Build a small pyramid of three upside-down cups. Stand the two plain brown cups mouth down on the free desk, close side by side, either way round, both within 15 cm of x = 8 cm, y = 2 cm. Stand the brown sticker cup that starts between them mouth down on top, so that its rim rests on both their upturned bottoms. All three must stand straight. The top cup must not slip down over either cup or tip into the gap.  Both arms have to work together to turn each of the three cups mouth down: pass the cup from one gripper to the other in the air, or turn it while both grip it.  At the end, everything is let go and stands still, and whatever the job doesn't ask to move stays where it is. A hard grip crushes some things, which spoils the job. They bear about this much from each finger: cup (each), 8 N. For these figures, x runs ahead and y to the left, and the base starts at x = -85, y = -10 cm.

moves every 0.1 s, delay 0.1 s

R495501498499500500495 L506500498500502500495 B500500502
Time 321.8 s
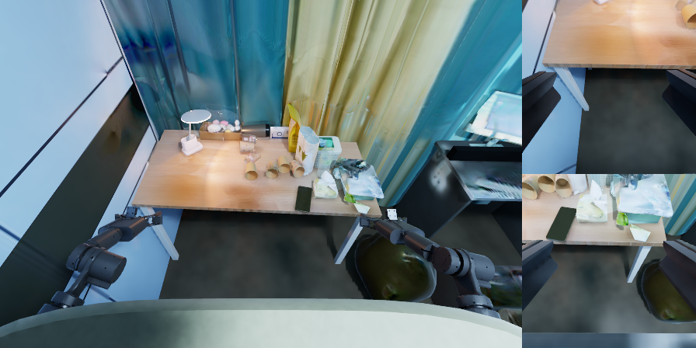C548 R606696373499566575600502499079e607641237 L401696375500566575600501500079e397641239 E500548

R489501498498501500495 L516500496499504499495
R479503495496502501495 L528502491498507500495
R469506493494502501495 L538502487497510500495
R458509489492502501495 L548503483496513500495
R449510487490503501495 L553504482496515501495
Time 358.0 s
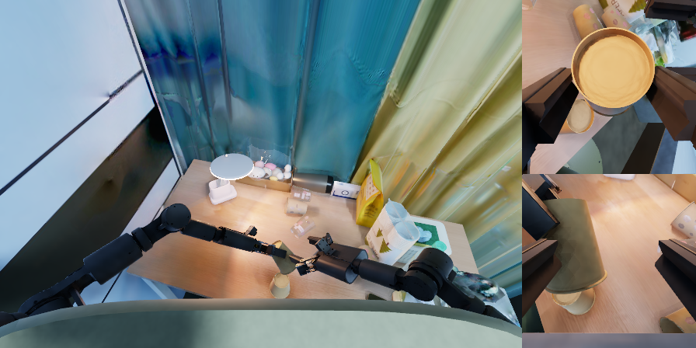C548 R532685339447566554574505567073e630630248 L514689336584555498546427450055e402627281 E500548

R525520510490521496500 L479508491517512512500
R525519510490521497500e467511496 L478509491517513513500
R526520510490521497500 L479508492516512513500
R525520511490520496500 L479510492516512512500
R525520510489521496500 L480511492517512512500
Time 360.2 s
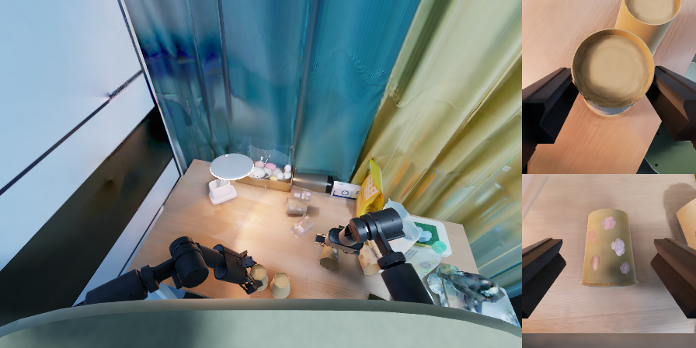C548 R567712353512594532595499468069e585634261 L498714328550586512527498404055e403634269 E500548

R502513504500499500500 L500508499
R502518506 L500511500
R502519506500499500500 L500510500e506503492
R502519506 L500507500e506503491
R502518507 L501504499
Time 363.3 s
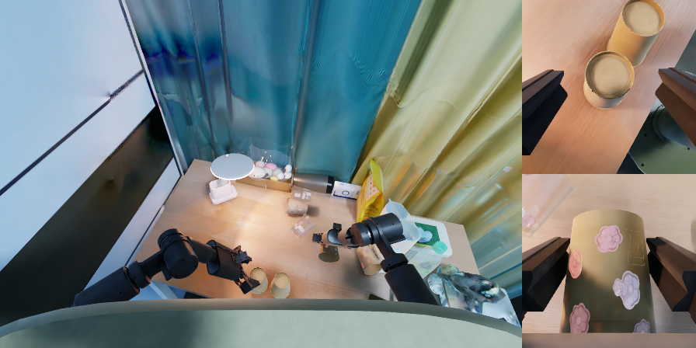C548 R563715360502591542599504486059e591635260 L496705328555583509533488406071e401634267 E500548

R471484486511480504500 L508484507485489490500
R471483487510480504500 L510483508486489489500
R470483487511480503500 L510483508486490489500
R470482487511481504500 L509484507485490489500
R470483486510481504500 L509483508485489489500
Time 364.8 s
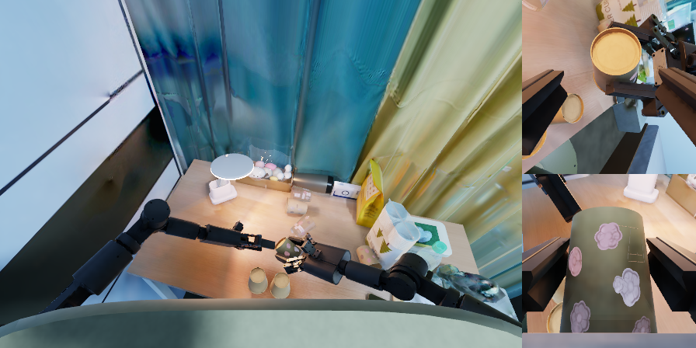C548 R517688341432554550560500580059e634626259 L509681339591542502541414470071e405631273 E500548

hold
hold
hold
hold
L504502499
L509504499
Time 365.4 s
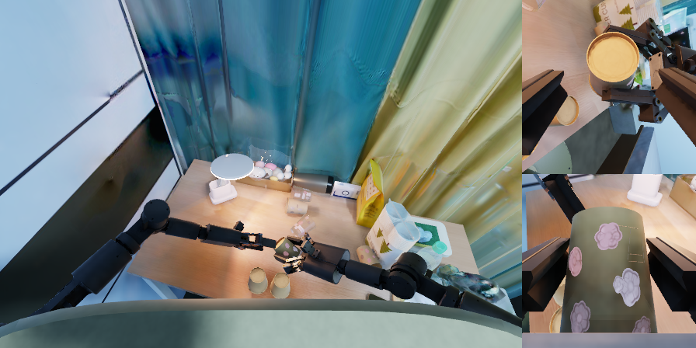C548 R517687341432553550559500581059e634625261 L509682339591542502541414471071e405631274 E500548

L515506499
L519507498
L518507499499500500495
L516506500499500500495e503496509
L512504500500500500495e499496509
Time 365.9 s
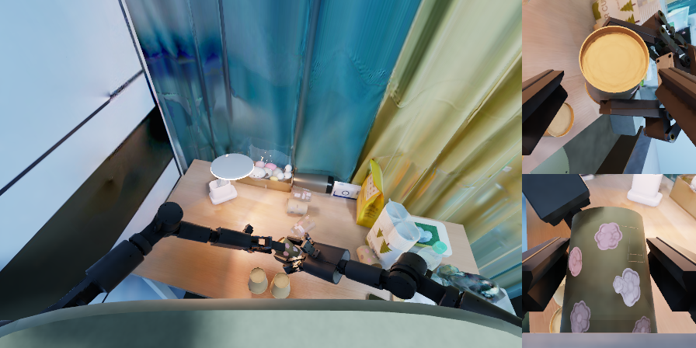C548 R517687341432553550559500581059e634625261 L517685338591542501541413471069e409630275 E500548

L509503500500500500495
L504502501500500500495
L501500501500500500495
L500500500500500500495
L500500500500500500495
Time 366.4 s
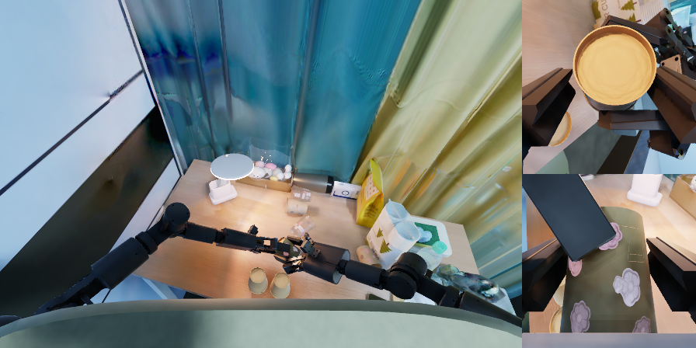C548 R517687341432553550559500581059e634625261 L519687338590543501541414471060e409629278 E500548

L500500500500500500495
hold
hold
hold
R500501500500500500518
R500501500500500500518
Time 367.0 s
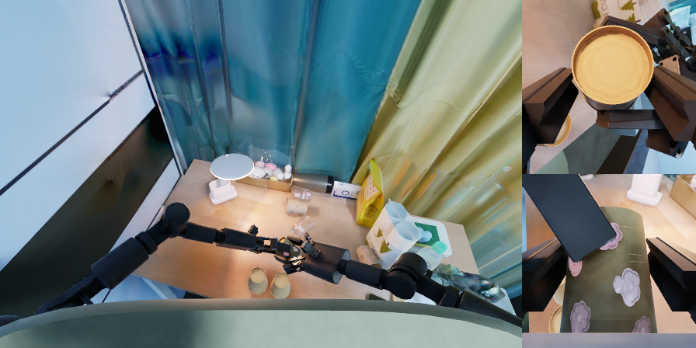C548 R517687341432553550559500581061e634625261 L519686338590543501541413471056e409629278 E500548

R500500500500500500515
R501500500500500500505
hold
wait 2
R503498498
R506496495
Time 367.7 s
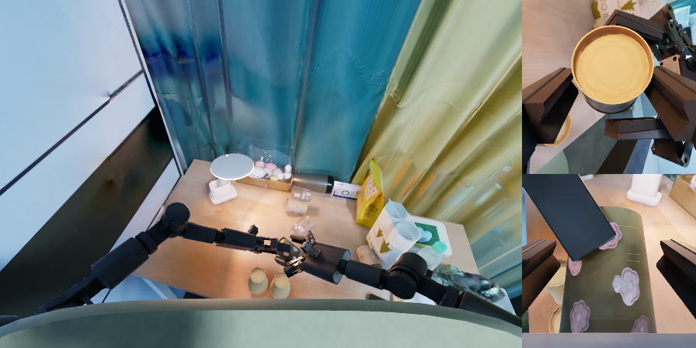C548 R518687341432553550559500581076e635624260 L519686338590543501541413471056e409629278 E500548

R513492492 L500501499502501501500
R519489489500501499500 L499502498503502502500
R527493493498504497500 L497502497507505505500e488499505
R533498498496507495500 L495503494511507508500e484498507
R539506507494511493500 L493504493515509510500
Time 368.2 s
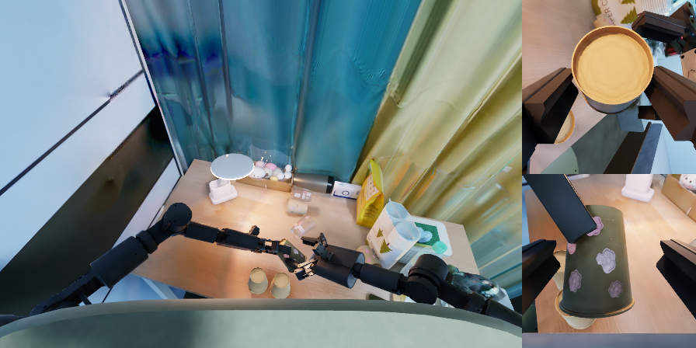C548 R527683338435556552563501578076e640623255 L519686337588547500544418463056e407628279 E500548

R541513514493514492500 L492505492517511511500
R537514515493514492500 L491505492517512512500
R533513514493512493500 L491505492517512512500
R523509511495508495500 L492505492518512511500
R514506507497505497500 L492506491518512511500
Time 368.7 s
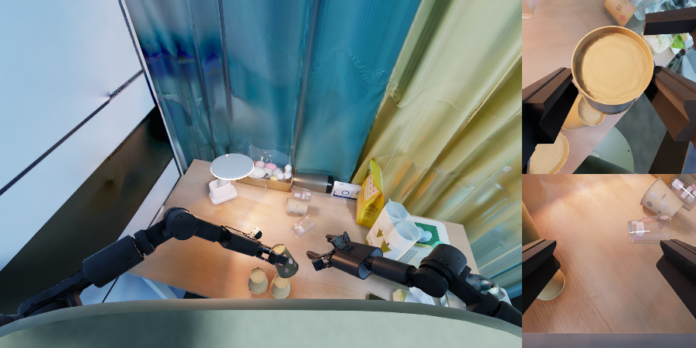C548 R546689344456570556579500562076e638626249 L515688333577564500547444432056e402628280 E500548

R506503503499503498500 L492505491517512512500
L492504491517512512500
L492504492518512512500e508508488
Re505497504 L491505492518512512500e512511482
Re505497504 L494503492515510510500
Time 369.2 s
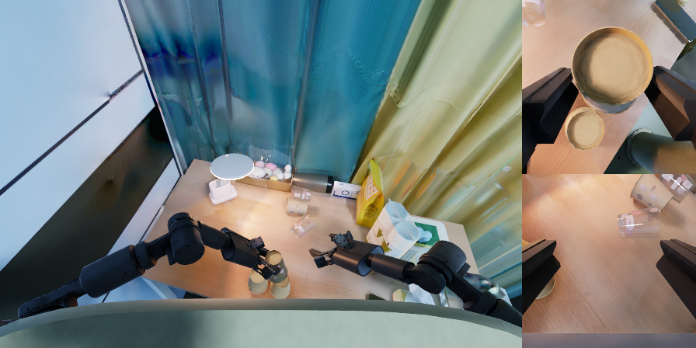C548 R548690345460572556581500558076e636627250 L510691329559580509537483409056e402629278 E500548

L495503493513509508500
L496502496509506506500e511508484
L497502497505504504500e515509480
L501500497
hold
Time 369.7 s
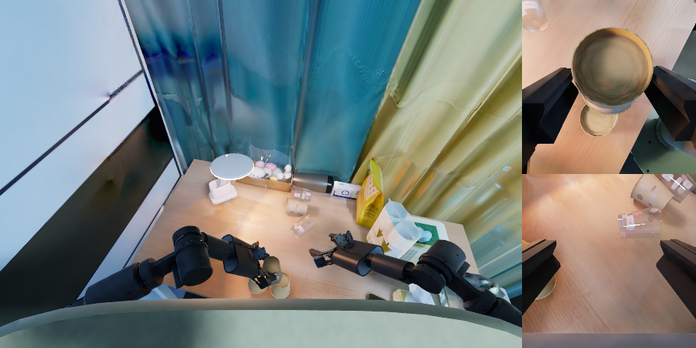C548 R549690346460572557581499559076e637627250 L508692326553584514528499404056e407632272 E500548

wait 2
L500502500
L499504500
L498507499e506505488
L498509498e508506486
L500509498
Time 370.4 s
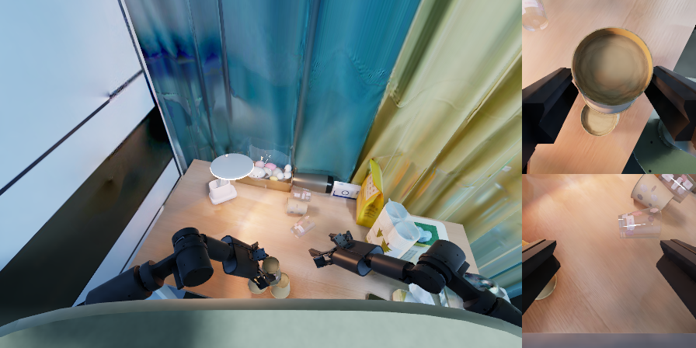C548 R548690346460572557581499559076e637626251 L508694326553584514527499404056e408633270 E500548

L499507499
L500505499
L500505500
L500503500
L500502500e506502495
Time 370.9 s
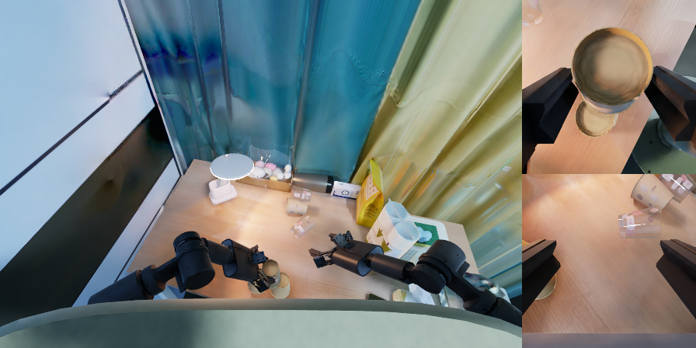C548 R548690346460572557581499559076e637626251 L508697326553584514528499404056e409634268 E500548

L500501500500500500517e506502495
L500501499499500500517
L500500500500500500513
hold
hold
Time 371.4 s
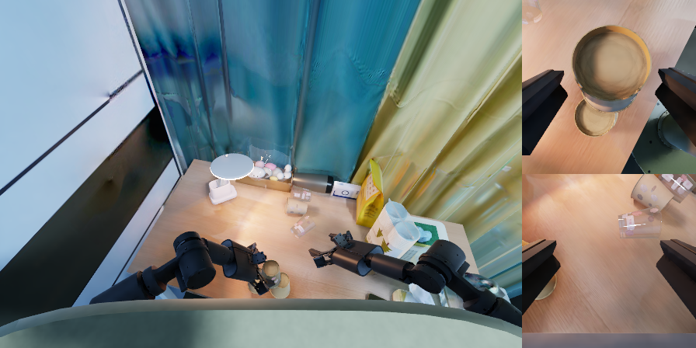C548 R548690346460572557581499559076e637626251 L507697326553584514528499404071e410634266 E500548

hold
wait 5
L499497499
L497494499
L494487499
L491481499
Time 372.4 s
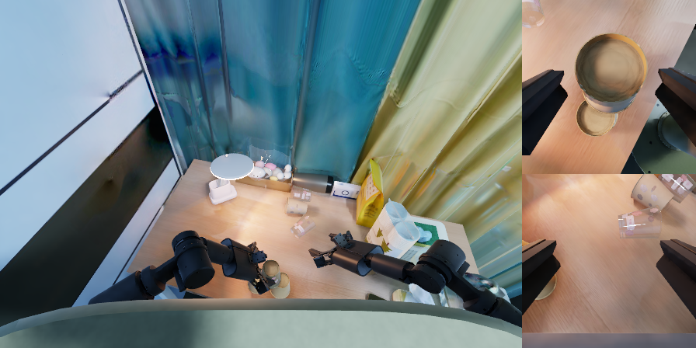C548 R548690346460572557581499559076e637626251 L507694325553584515528499404071e409634267 E500548

L486477503
L482476507
L480479513
L480483516
L485489513
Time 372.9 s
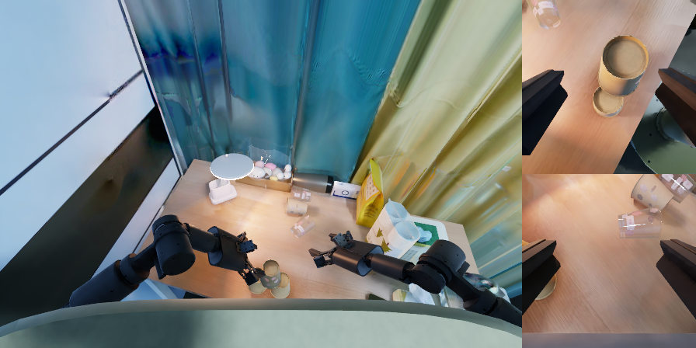C548 R548690346460572557581499559076e637626251 L498683330553584514528499404071e404633270 E500548

L490494509
L495497505
L499499502
hold
hold
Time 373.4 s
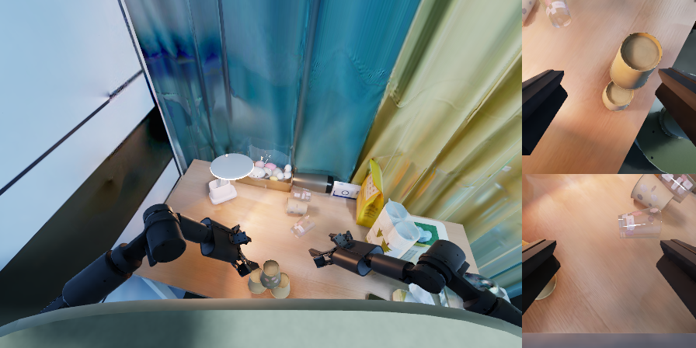C548 R548690346460572557581499559076e637626251 L495681332553584515528499404071e402632272 E500548

hold
hold
hold
hold
hold
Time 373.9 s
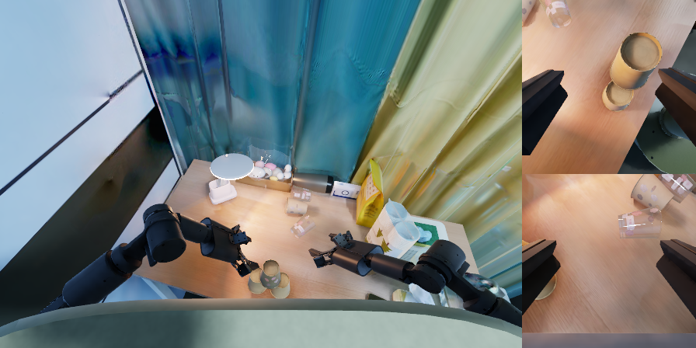C548 R548690346460572557581499559076e637626251 L495681332553584515528499404071e402632272 E500548

hold
hold
hold
hold
hold
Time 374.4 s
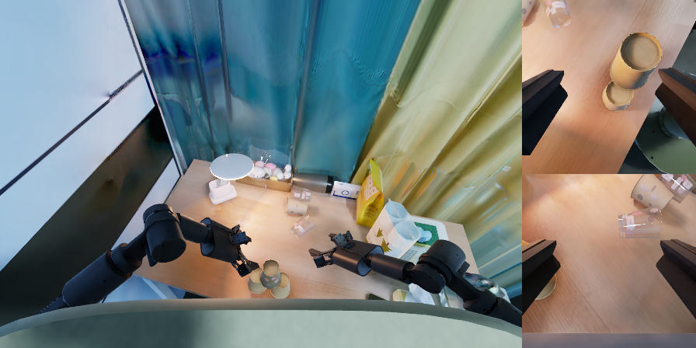C548 R548690346460572557581499559076e637626251 L495681332553584515528499404071e402632272 E500548

done
